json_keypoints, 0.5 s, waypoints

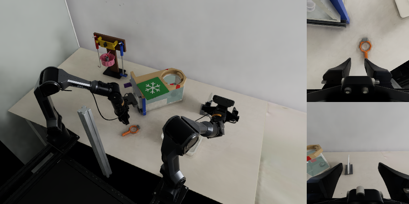R 396 -396 203, 94 -1 -34, -1 -100 0, 99. L 209 47 85, 11 -6 -99, -64 -77 -3, 37. Camera -352 -370 993, 60 27 -75, 41 -91 0
{"right": {"points": [282.7, -394.5, 243.1, 396.3, -335.9, 202.8, 395.0, -455.3, 202.3]}, "left": {"points": [195.5, 54.5, 203.7, 190.9, 25.7, 83.9, 227.0, 69.2, 85.4]}}

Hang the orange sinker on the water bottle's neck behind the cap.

{"right": {"points": [282.6, -394.6, 243.0, 396.2, -335.8, 202.7, 395.0, -455.2, 202.1]}, "left": {"points": [178.1, 26.4, 207.6, 162.9, 2.4, 87.5, 194.6, 50.4, 87.7]}}
